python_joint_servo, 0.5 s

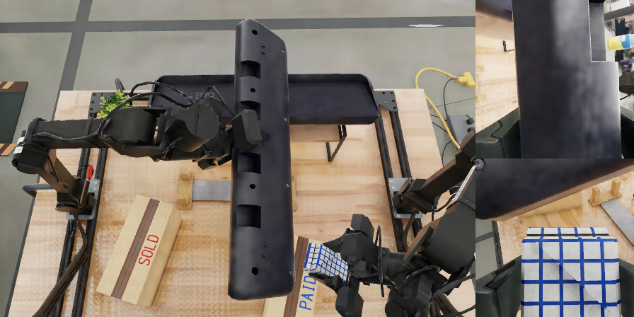R joints 53 87 86 -57 47 63, -199 -141 285, 18 81 -56, 92 -34 -18, 54. L joints -5 98 109 -44 -19 -88, 18 -21 370, 28 -82 -50, -9 -54 84, 56. Camera -305 13 1015, 41 0 -91, 0 -100 0
right.servo_j([0.925, 1.527, 1.503, -0.989, 0.827, 1.093])
right.gripper.move(0.054)
left.servo_j([-0.080, 1.713, 1.899, -0.765, -0.339, -1.528])
left.gripper.move(0.056)

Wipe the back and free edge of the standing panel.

right.servo_j([0.997, 1.882, 1.943, -1.218, 0.878, 1.365])
right.gripper.move(0.040)
left.servo_j([-0.080, 1.712, 1.899, -0.765, -0.339, -1.527])
left.gripper.move(0.040)
